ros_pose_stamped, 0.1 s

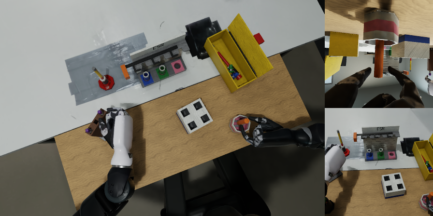R 321 -165 92, 84 37 -40, -42 90 -4, 31, tips 4 97 177, 6 146 193, -8 97 125, -27 96 127, -46 99 126. L 469 255 174, 67 50 -55, 61 -80 1, 29, tips 37 97 157, 40 149 167, 38 104 105, 57 107 99, 74 111 95. Camera 339 122 841, 15 -5 -99, -30 -95 0
right_pose: {position: {x: 0.3208, y: -0.1652, z: 0.0922}, orientation: {x: -0.194, y: 0.814, z: 0.100, w: 0.538}}
right_gripper: {position: 0.0308}
right_thumb: {thumb_x: 0.0042, thumb_y: 0.0969, thumb_z: 0.1766}
right_index: {index_x: 0.0058, index_y: 0.1461, index_z: 0.1928}
right_middle: {middle_x: -0.0075, middle_y: 0.0966, middle_z: 0.1253}
right_ring: {ring_x: -0.0270, ring_y: 0.0963, ring_z: 0.1269}
right_little: {little_x: -0.0463, little_y: 0.0987, little_z: 0.1257}
left_pose: {position: {x: 0.4691, y: 0.2548, z: 0.1740}, orientation: {x: -0.833, y: -0.283, z: -0.451, w: 0.149}}
left_gripper: {position: 0.0286}
left_thumb: {thumb_x: 0.0367, thumb_y: 0.0970, thumb_z: 0.1570}
left_index: {index_x: 0.0395, index_y: 0.1495, index_z: 0.1665}
left_middle: {middle_x: 0.0384, middle_y: 0.1038, middle_z: 0.1054}
left_ring: {ring_x: 0.0574, ring_y: 0.1067, ring_z: 0.0994}
left_little: {little_x: 0.0736, little_y: 0.1106, little_z: 0.0945}

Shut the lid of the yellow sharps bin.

right_pose: {position: {x: 0.3209, y: -0.1661, z: 0.0913}, orientation: {x: -0.190, y: 0.816, z: 0.104, w: 0.536}}
right_gripper: {position: 0.0377}
right_thumb: {thumb_x: 0.0042, thumb_y: 0.0975, thumb_z: 0.1764}
left_pose: {position: {x: 0.4688, y: 0.2566, z: 0.1678}, orientation: {x: -0.837, y: -0.281, z: -0.445, w: 0.152}}
left_gripper: {position: 0.0361}
left_thumb: {thumb_x: 0.0367, thumb_y: 0.0975, thumb_z: 0.1569}
left_index: {index_x: 0.0395, index_y: 0.1486, index_z: 0.1663}
